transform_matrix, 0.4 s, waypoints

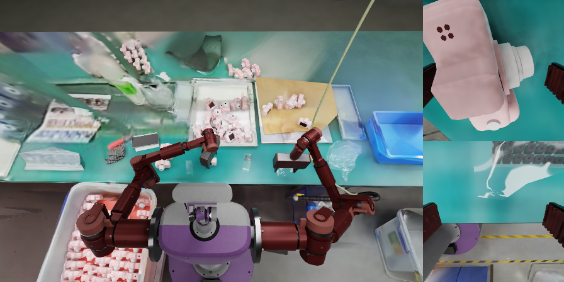R 375 -401 79, -1 1 -100, -1 -100 -1, 92. L 452 -5 32, -2 -3 -100, 92 -40 0, 92. Camera -113 -39 1284, 48 3 -88, 2 -100 -2
right matrix: 1.000 -0.015 -0.015 0.375 -0.015 -1.000 0.012 -0.401 -0.015 -0.012 -1.000 0.079; gripper: 0.092
left matrix: 0.399 0.917 -0.017 0.452 0.916 -0.400 -0.032 -0.005 -0.036 -0.003 -0.999 0.032; gripper: 0.092

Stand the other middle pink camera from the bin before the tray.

right matrix: 1.000 -0.016 -0.014 0.376 -0.016 -1.000 0.011 -0.402 -0.015 -0.011 -1.000 0.081
left matrix: 0.422 0.906 -0.022 0.454 0.906 -0.422 -0.036 0.001 -0.042 -0.005 -0.999 0.084; gripper: 0.091
